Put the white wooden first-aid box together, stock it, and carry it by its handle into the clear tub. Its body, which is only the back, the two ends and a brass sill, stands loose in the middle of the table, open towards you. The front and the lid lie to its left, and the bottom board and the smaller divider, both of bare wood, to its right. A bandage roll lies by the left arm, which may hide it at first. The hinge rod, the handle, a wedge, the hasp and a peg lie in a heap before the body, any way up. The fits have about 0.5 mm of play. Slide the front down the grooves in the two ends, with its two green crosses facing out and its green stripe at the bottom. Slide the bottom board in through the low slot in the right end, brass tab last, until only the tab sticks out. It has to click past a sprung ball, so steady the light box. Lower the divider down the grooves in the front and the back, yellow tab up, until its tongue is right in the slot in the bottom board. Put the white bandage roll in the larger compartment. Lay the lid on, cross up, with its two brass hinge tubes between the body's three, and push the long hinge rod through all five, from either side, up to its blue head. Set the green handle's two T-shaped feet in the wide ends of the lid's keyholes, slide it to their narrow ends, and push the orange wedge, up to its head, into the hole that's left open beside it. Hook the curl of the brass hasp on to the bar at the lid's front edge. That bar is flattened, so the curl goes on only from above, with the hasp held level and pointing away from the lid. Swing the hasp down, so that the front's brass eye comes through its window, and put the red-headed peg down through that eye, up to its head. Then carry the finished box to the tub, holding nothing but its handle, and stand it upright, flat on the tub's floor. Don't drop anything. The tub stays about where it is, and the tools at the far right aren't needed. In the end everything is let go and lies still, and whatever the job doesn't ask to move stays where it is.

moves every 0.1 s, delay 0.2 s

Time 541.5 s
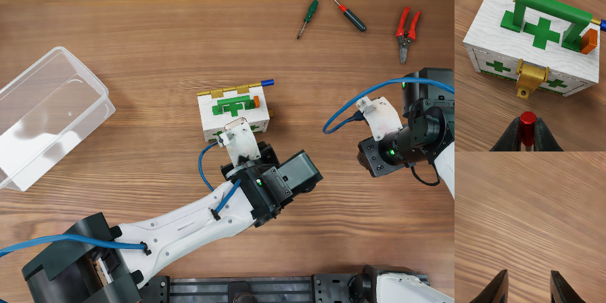C572 R572664300493599515592501540029 L512667307485563576591478536009

L487510507521505526500
L487511505520504527500
L486512504519504529500
L483515504516502529500
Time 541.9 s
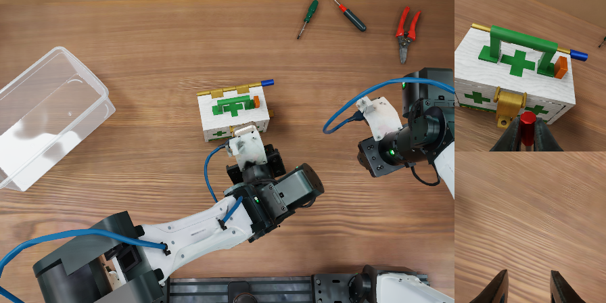C572 R572664300493599515592501540029 L514665312486539591593475525009

L480520503511501531500
L481522500504500530500
L481524499499499527500
L483521500498499520500
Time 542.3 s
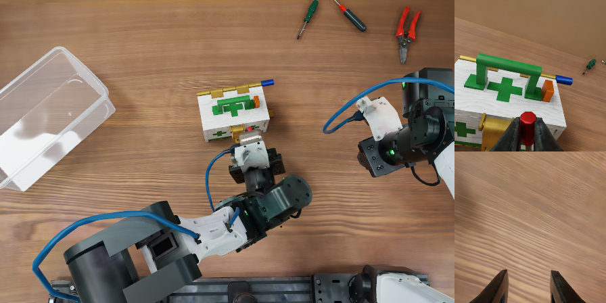C572 R572664300493599515592501540029 L514665314485518597597481518009

L484521501498499514500
L483522502498498512500
L483523503497498511500
L484522502497498510500
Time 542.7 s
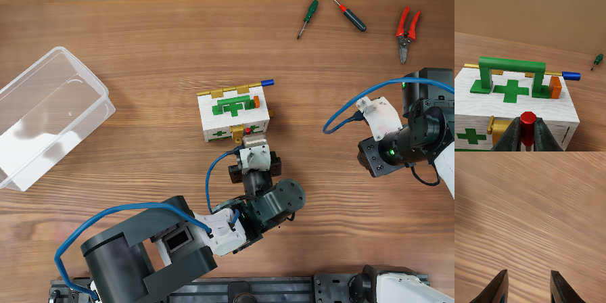C572 R572664300493599515592501540029 L513667315485515598598489517009

L485520501497498509500
L487518499497499508500
L487517499497499507500
L488516499497499507500
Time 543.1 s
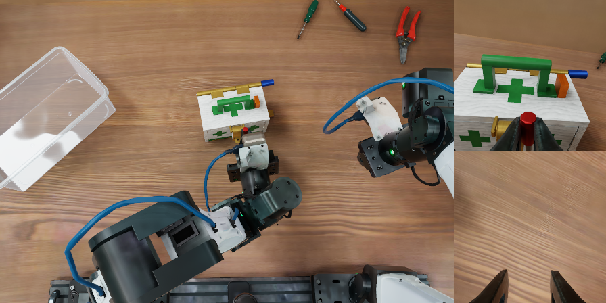C572 R572664300493599515592501540029 L512668315484515598598492518009

L488516499497499507500
L491513499498499505500
L495507499499500503500
L498503500
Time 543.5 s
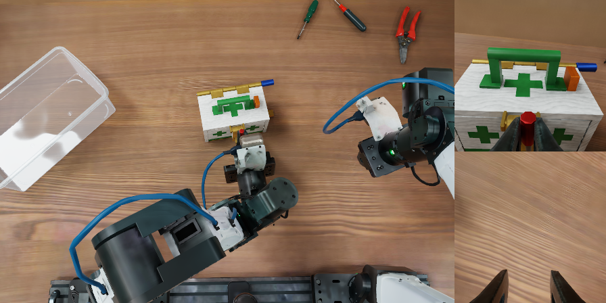C572 R572664300493599515592501540029 L510672315482516597598497519009

hold
hold
hold
hold
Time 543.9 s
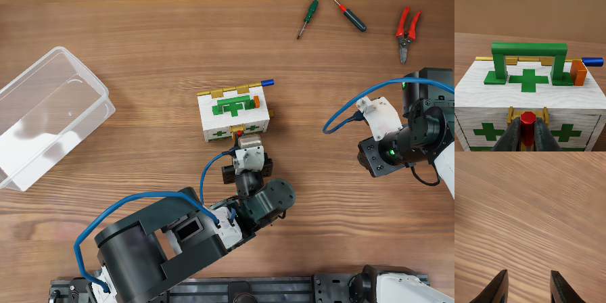C572 R572664300493599515592501540029 L509672315482516597598498519009

hold
L500501500
L500502500
L499503500499500501500
L499504500
L499504500
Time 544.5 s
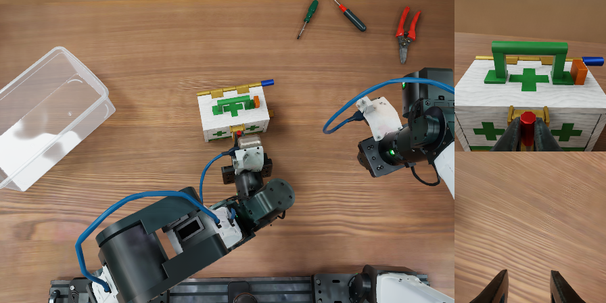C572 R572664300493599515592501540029 L509673315482516597598498519009

L500505500499500502500
L500505500
L500504500
L501504501499500501500
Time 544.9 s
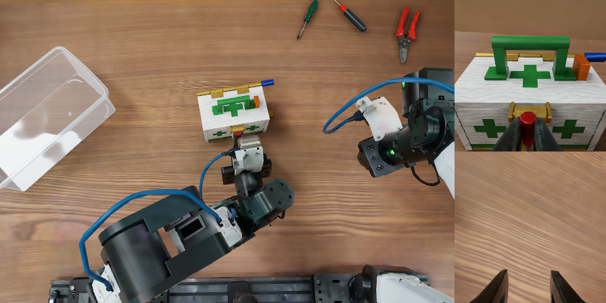C572 R572664300493599515592501540029 L509674315482516597598500519009

L501503501
L502503501
L502503501
L502504501499500501500
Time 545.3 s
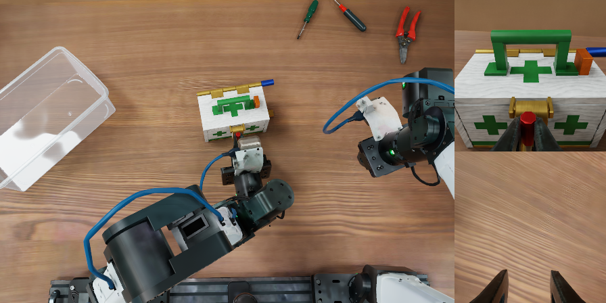C572 R572664300493599515592501540029 L509675315481517597598501519009

L502504501
L502504501
L502504501
L502504501
L502503501
L501503500
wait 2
L500498500
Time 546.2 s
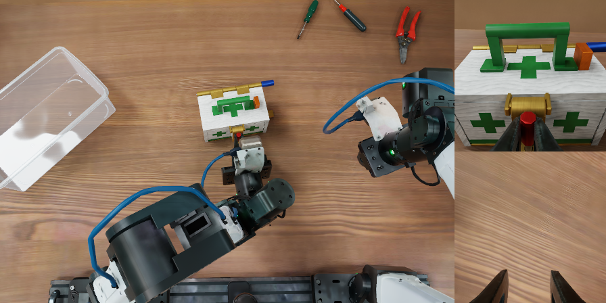C572 R572664300493599515592501540029 L509677315482518597598502518009

L500498500
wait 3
L501498500
L501498500
L500499500
L500501499
L501503498502500499500
L502506497502501498500
L501507497
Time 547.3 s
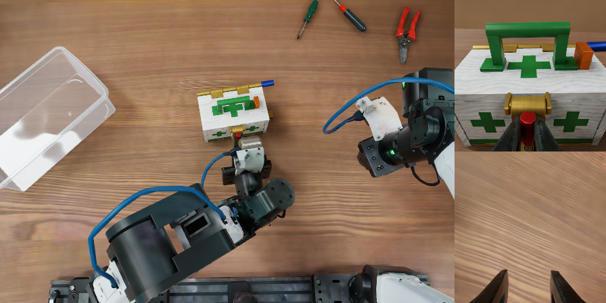C572 R572664300493599515592501540029 L509677316481517597598501519009

L500507497
L500505497
L500504497
L500503497500502501516
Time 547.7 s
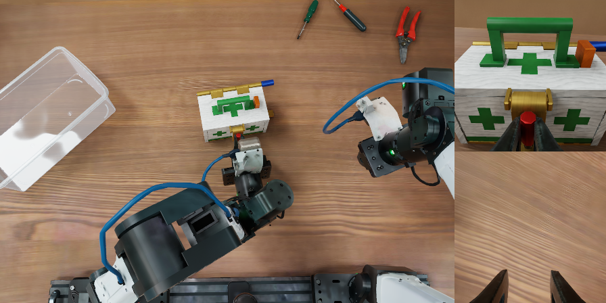C572 R572664300493599515592501540029 L509678316481516597598499519009

L500503497500502501516
L500503497499501502510
L501503498
L502502499
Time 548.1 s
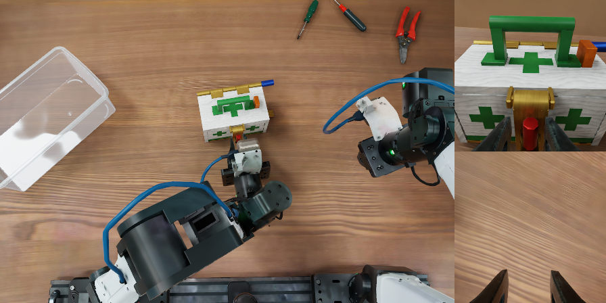C572 R572664300493599515592501540029 L509678315481516597598499519024

L501501499
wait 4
L501500498
L501498495
L502495490
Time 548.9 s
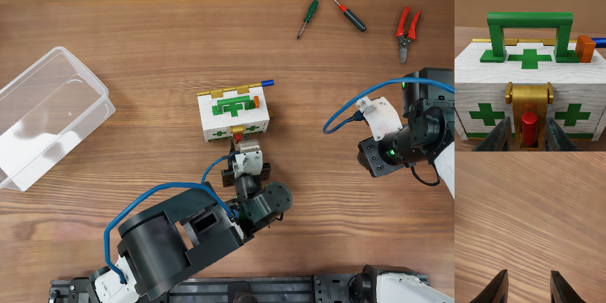C572 R572664300493599515592501540029 L509679315482516597598500518024

L502491486
L501485483503498495500
L501478483504497493500
L500477487505497492500
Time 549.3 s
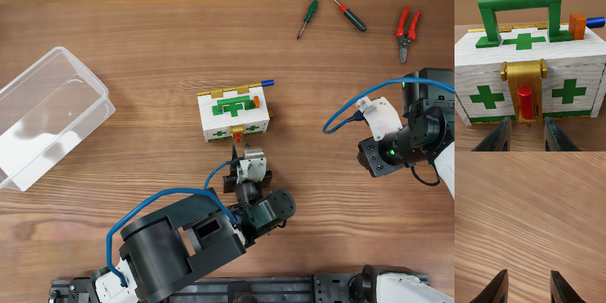C572 R572664300493599515592501540029 L510682310484519597599508515024

L499478490505497492500
L496478498503499496500
L494477504500501500500
L495473510498506505500
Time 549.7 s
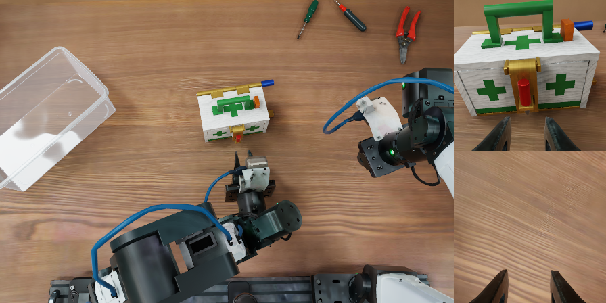C572 R572664300493599515592501540029 L511679306485519597599507514024

L496472513495510510500
L496473516493513514500
L498474516492515516500
L500476515492516516527
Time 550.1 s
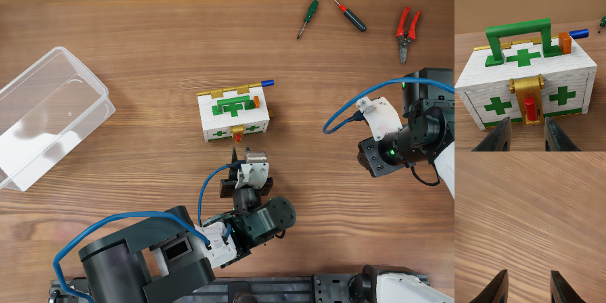C572 R572664300493599515592501540029 L510672308491523597598517505024

L500478514492517516527
L501478514492517515513
L502477515492518515500
L505474516493518513500
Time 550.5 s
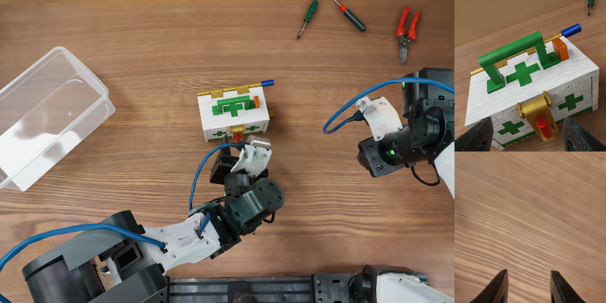C572 R572664300493599515592501540029 L508668312500534594592536487050

L508469519494518511500
L510466519495518510500
L509467519495518511500
L508467519496518511500
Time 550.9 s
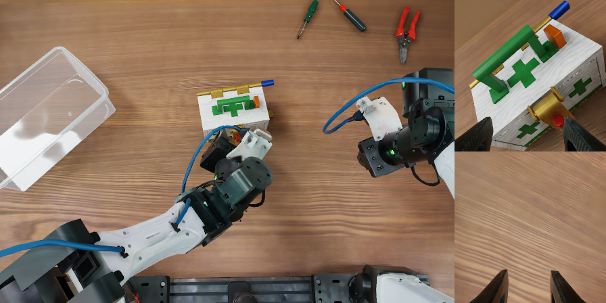C572 R572664300493599515592501540029 L506667315507548587579550466050

L507467520496518510500
L507467520496518510500
L507467520497518510500
L507467520497518510500
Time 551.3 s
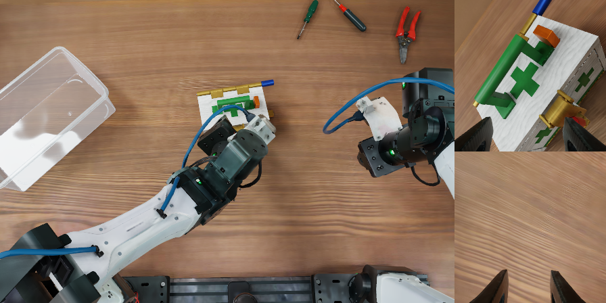C572 R572664300493599515592501540029 L506665318511561579562558447050

L505470520497518511500
L504475520497517511500
L504480518497516510500
L504483516498513508500
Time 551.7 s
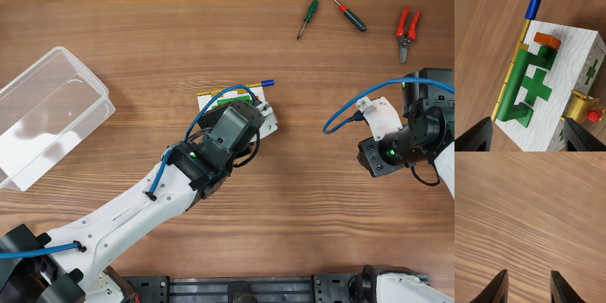C572 R572664300493599515592501540029 L506660322514570571542560432050

L504482516498512507500
L502482517498512507500
L502482517499509505500
L502483516500508503500
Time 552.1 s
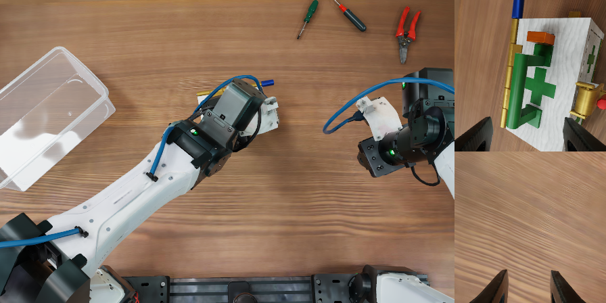C572 R572664300493599515592501540029 L506660324513577562524558423050

L502484514501506502500
L502485513502504500500
L501485512503502499500
L501485511503500498500
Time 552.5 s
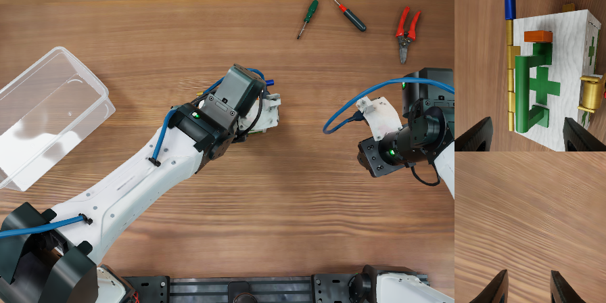C572 R572664300493599515592501540029 L506660326513580559514557419050

L500485511503499497500
L500485511503499496500
L500485510503499496500
L501488508503499497500
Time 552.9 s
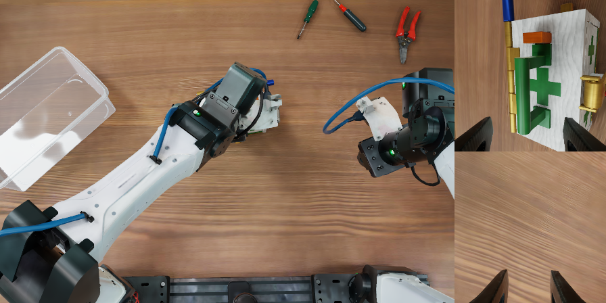C572 R572664300493599515592501540029 L506659326514580559513557419050

L502492505
L501495503
L501496502
L500497501
